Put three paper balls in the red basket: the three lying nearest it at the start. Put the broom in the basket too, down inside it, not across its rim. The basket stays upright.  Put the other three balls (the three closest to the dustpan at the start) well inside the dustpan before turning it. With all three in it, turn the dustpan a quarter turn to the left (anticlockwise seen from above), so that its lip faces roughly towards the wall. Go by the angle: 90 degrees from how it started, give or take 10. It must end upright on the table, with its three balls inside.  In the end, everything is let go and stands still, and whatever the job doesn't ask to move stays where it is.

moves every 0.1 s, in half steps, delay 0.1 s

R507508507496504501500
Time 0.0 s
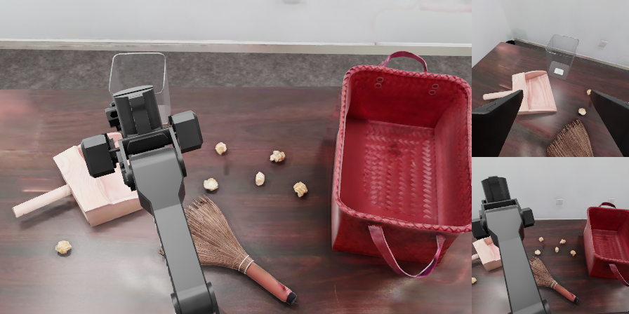C554 R462703407475563573595500532087

R524530527486516502500
R550556549475534506500
R574580566465550509500
R599604572459564510500
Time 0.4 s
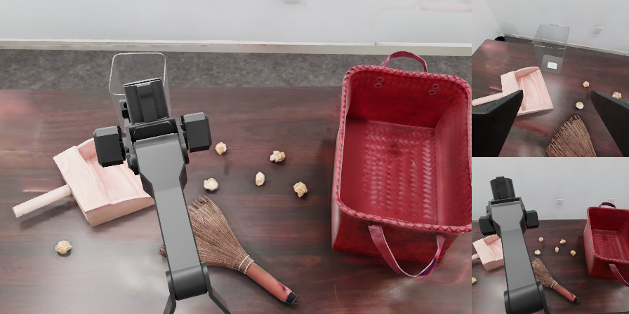C554 R471713415488574566599506512087

R621622567455572511500
R635630551455576513500
R638632534457576512500
R630626516463572509500
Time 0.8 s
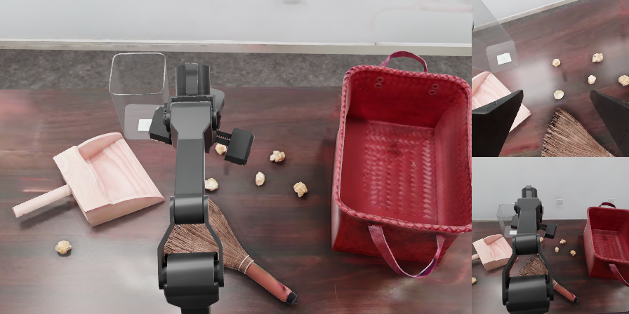C554 R493735425508589545593510465087

R613610502469562507500
R586586494476546503500
R551552493484528502500
R520518497494512501500
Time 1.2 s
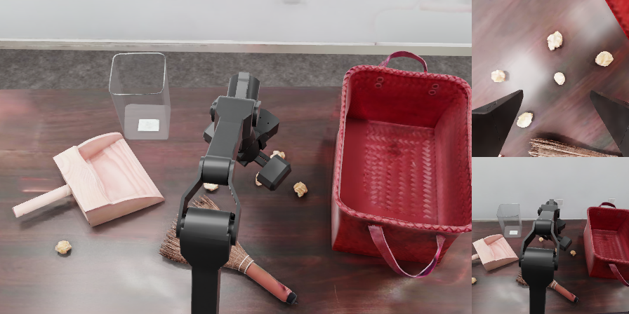C554 R514755424517596520572502430087

hold
hold
hold
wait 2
R502510502500500500465
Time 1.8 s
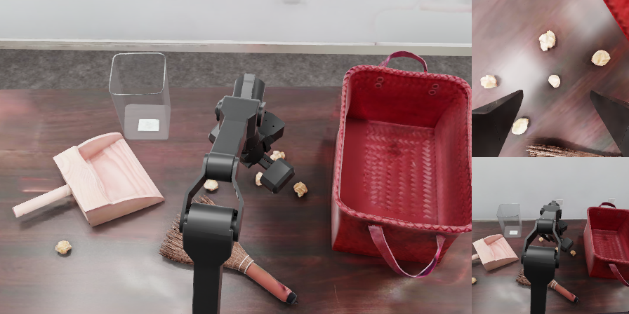C554 R515757424518597518570501428087

R503520504500500500465
R505526505500500500480
R505526505
R505524505498500500505
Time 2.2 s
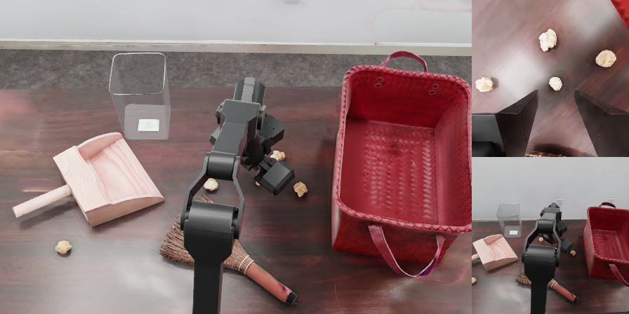C554 R516760425518597519570501428050

R505524503
R505524503
R505524505
R503524504
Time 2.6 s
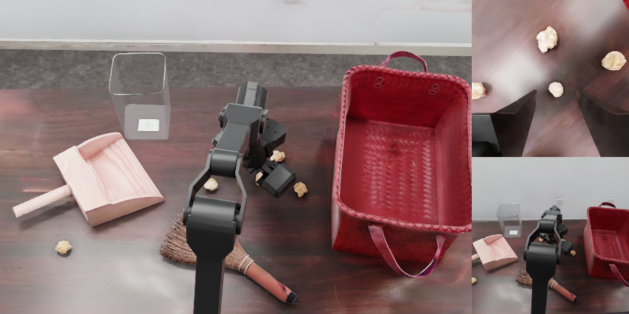C554 R517765426518597518569500428050

R505524503
R503520504
R503514504
R500506502500498500460
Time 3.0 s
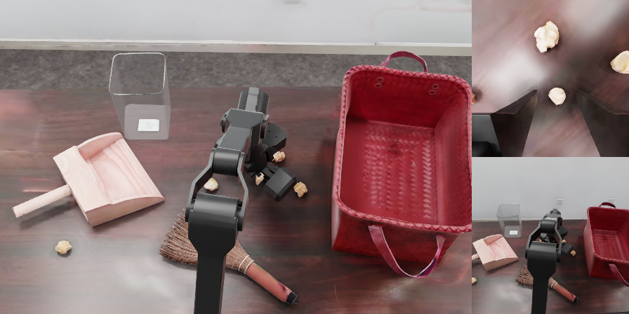C554 R517769427518597518569500428050

R502502500500500500460
R500502498500500500464
R500502498500500500486
R500502498500500500488
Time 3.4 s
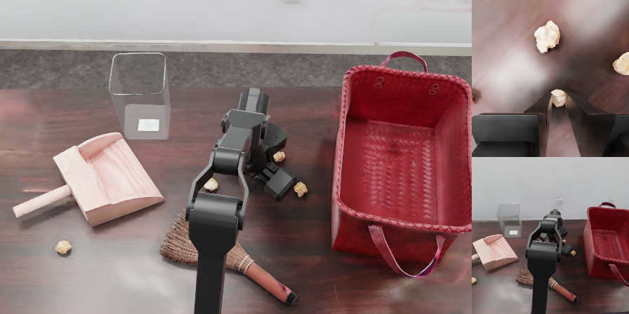C554 R518770427518597518570500428013

R500500500500500502488
R500502498500500500488
R500478500
R500454498502502500490
R514426496508508499490
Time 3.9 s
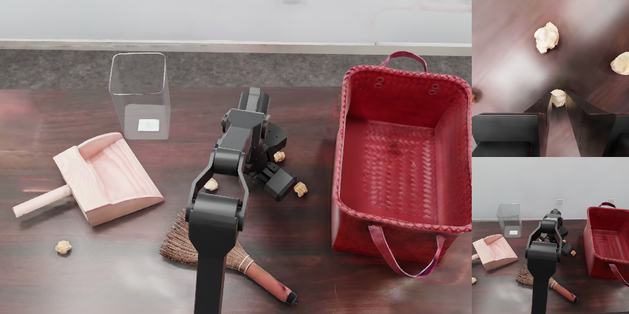C554 R518767427518597518570501428013

R527410492514512496490
R541408488516516496490
R549412487514518496490
R557416486514520498490
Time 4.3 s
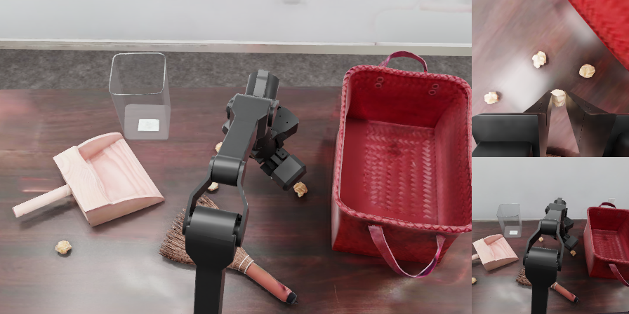C554 R525748425522594525562506422013

R560418483514522498490
R564422483516522500490
R564422485516522502490
R566424484516522502490
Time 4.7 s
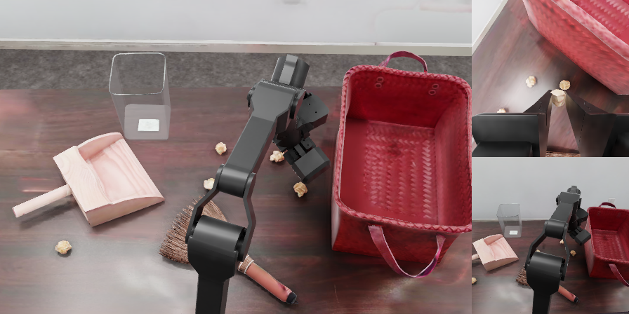C554 R536734422527592530551512415013

R566426482516520502490
R568428482514520502490
R568428482514518502490
R570430482514516500490
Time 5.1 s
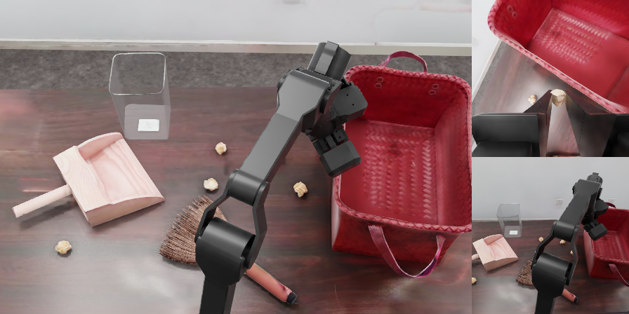C554 R551718418531588536537523410013

R572430481514516500490
R559446485510510501490
R541460490508506501490
R518482497
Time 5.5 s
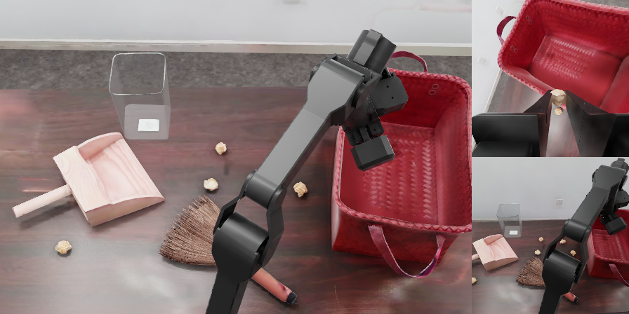C554 R562707415535585539529530409013

R506494499
hold
hold
hold
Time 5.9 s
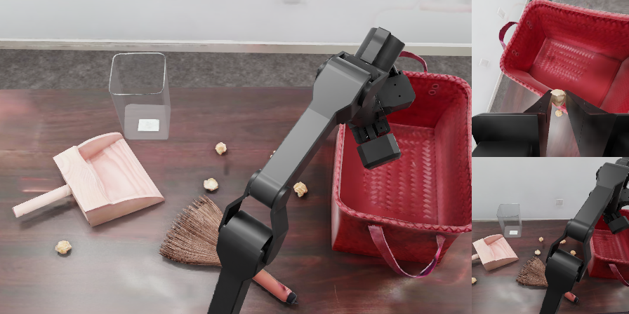C554 R564706415535585540529531409013

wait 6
R510512511
R537546535
R568590563
R592632580
R601662580500500498490
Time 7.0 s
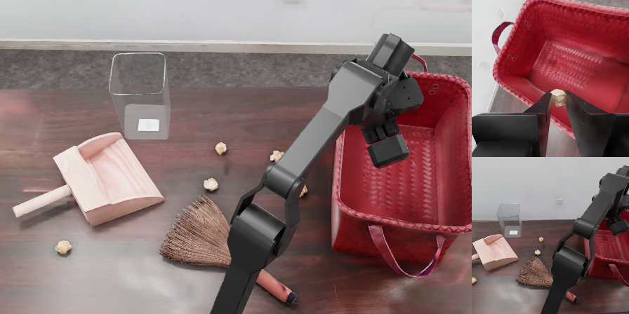C554 R575722425534585540528531409013

R597676569
R582672553
R561644534
R537592517
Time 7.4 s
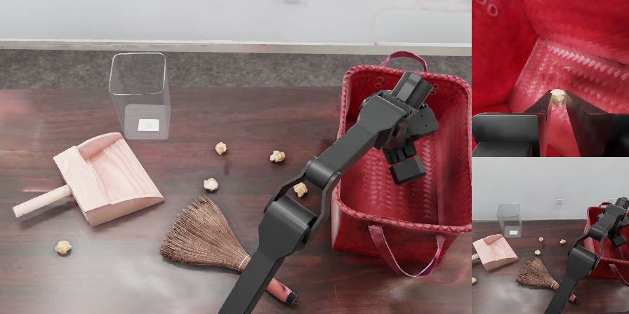C554 R590753435535585540528531409013

R515534506
R502504502
hold
hold
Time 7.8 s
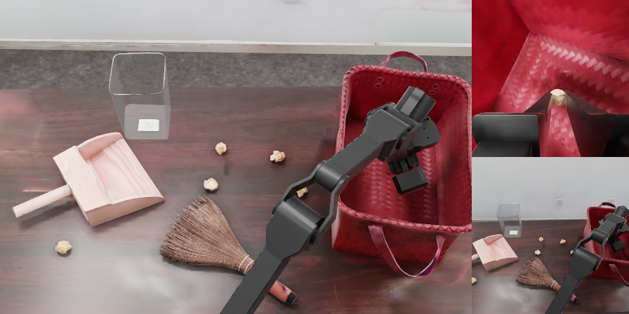C554 R593761437535585540528531409013

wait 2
R500508500
R504514499502500498490
R502518500
R500520500
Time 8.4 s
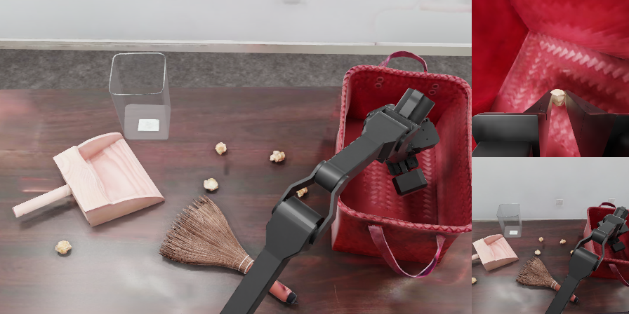C554 R594763437535585540529531409013

R500516500
R500512502
R500506500500500500526
R500504500500500500526
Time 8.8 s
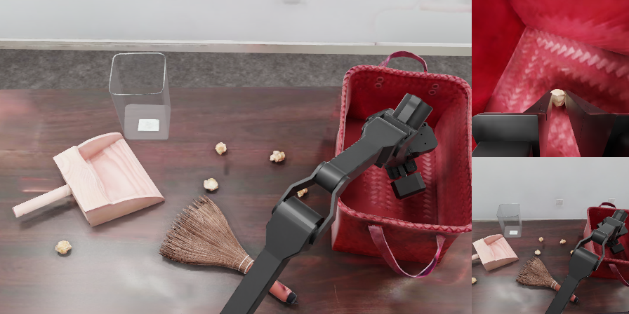C554 R594766437536584540529531410015

R500502500500500500523
hold
hold
hold
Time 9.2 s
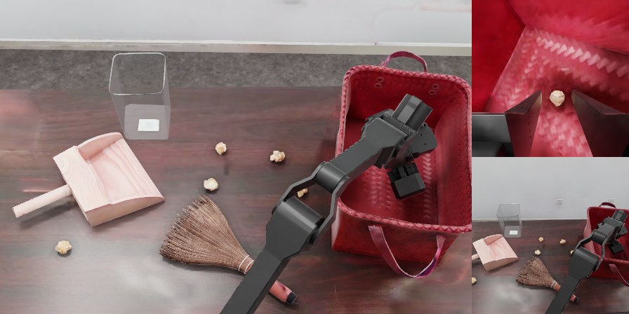C554 R594766437536584541529531410038

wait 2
R498476500
R498450498
R488416498504500499514
R479398497506500499514
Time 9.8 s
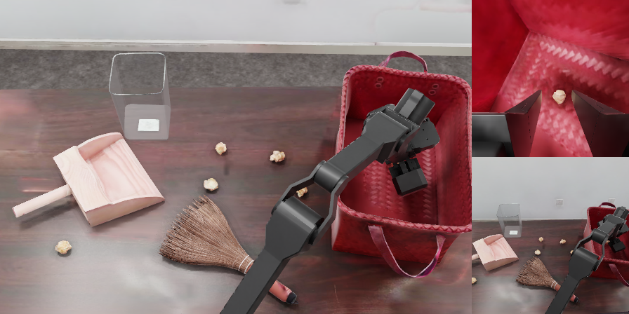C554 R593759436535584541529531410042

R456398500506498499506
R437404501506498499500
R423418501506500499500
R419420502
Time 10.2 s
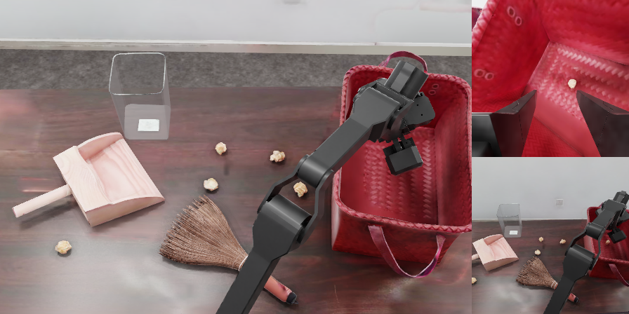C554 R582737437535582545531536412051

R419424500504500499500
R415426500504500499500
R413430500506500499500
R411432499
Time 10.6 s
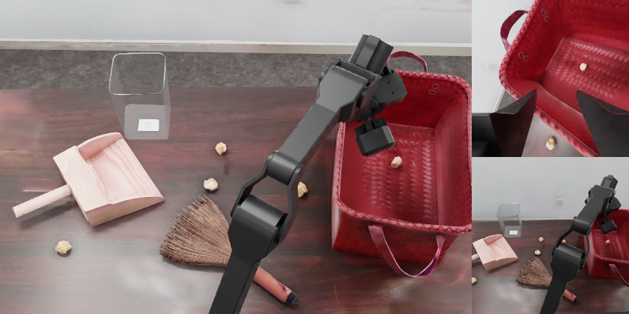C554 R565722438536580548531538413051

R429446500504500499500
R445458500
R476478499
R492494499
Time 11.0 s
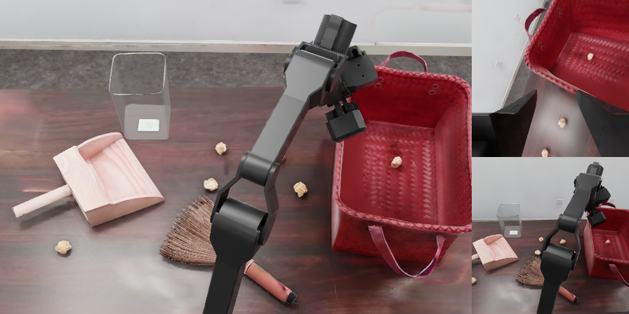C554 R554714438536579549532539414051

hold
hold
hold
hold
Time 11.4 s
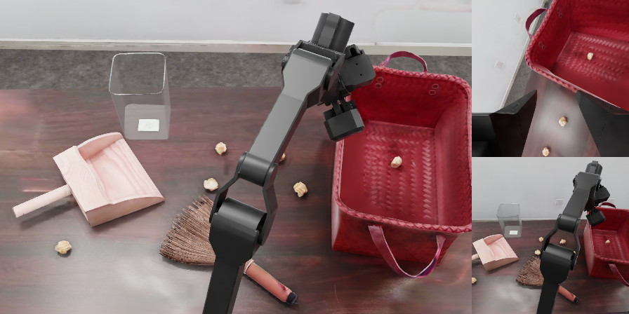C554 R554714438537579549531539414051

R470560516482484503500
R394692534442450504500
R325792521412422505500
R377700502440446505500
R425616485464466503500
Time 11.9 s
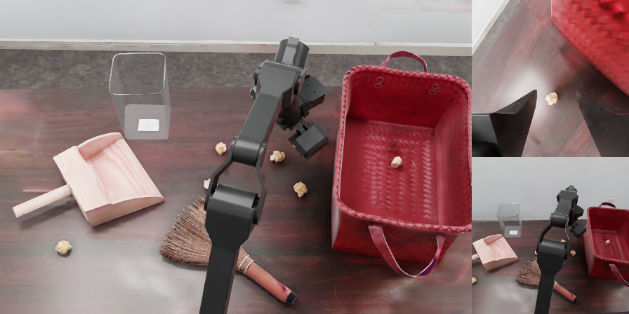C554 R531751441520595525560508421051

R474542490486486500500
R483524494492492499500
hold
R504496499
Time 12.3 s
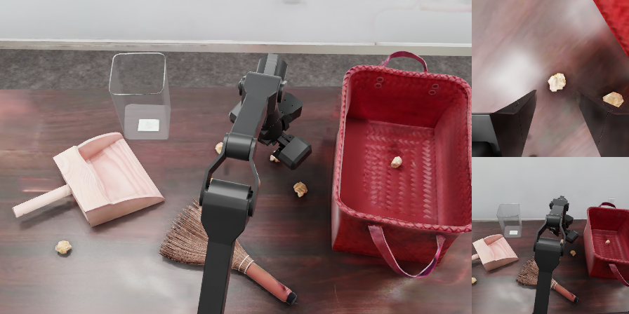C554 R526760440517597517568501427051

hold
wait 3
R502508502
R505518503
R505522505
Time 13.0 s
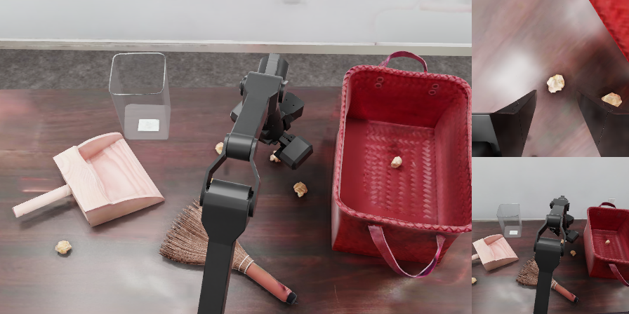C554 R526761440517597517568501427051

R503524506
R505524505
R505524503
R507524503
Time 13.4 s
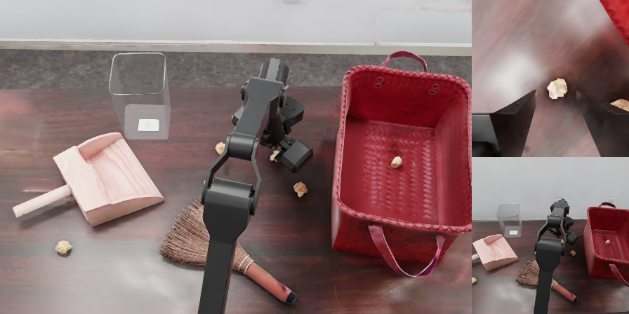C554 R527765441517597517568501427051

R505524505
R503518506
R503512504
R502508502502500500460
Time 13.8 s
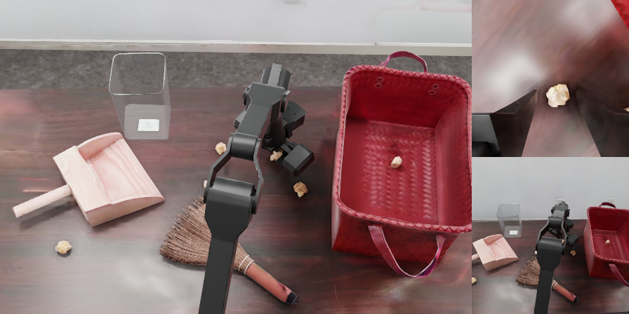C554 R527769442518597517568501426051

R502504500502500500460
R500500500500500500463
R500500500500500500482
R500500500500500500483
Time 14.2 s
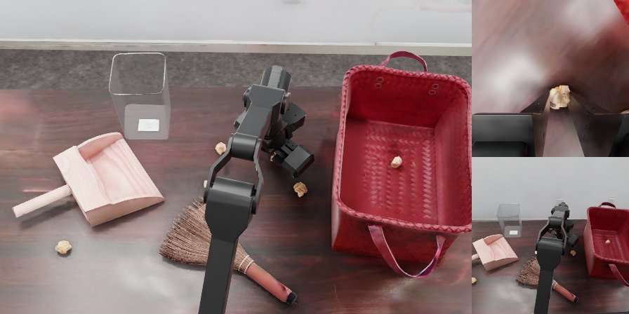C554 R528769442518597517568501426018

R500502500500500500483
R500498502500500500483
R500476500502500500490
R500452498
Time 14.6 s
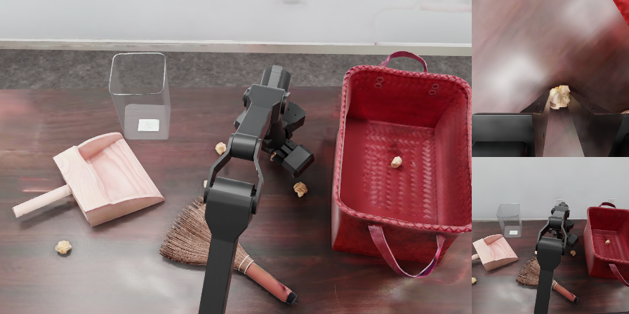C554 R528769442518597518568501426018

R502422498509504495490
R504400497517506489490
R519396489521510489490
R534402481521514491490
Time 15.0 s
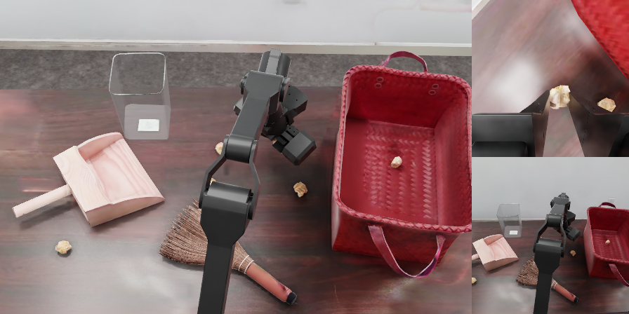C554 R528750441523594526566505425018

R551410474520518495490
R556414472520522497490
R560418469522522497490
R564422466522522499490
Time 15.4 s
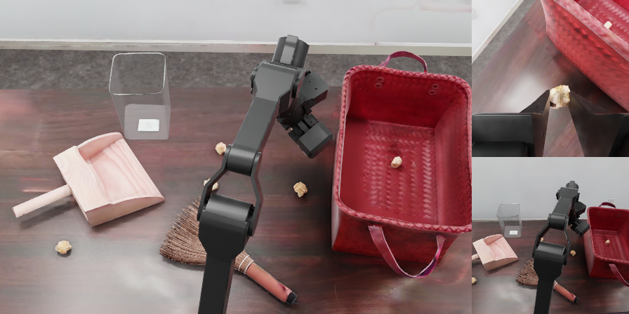C554 R538735437530589534556512418018

R568424466520522501490
R572424465520522501490
R570426466520520501490
R570426466522518499490
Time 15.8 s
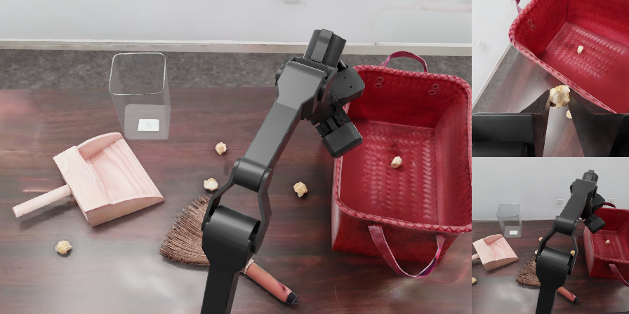C554 R552719430536583542543525413018

R569428464520516499490
R571430463520514499490
R558442471516510500490
R544460480510506501490
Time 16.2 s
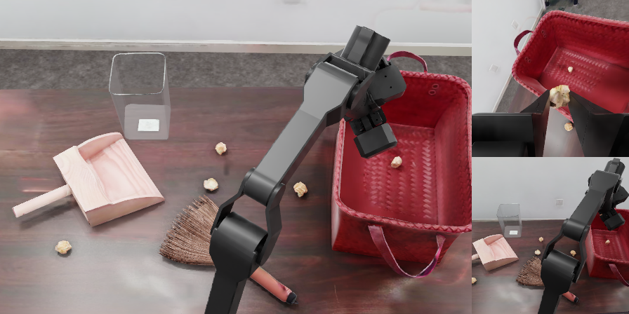C554 R568704422542576549533538414018

R521480491
R506494497
hold
hold
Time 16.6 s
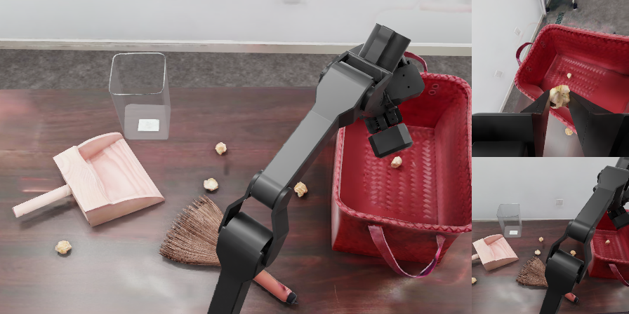C554 R570702421542575551532540414018

hold
hold
R513524508496502503490
R544584526489502506490
R577660543481500511490
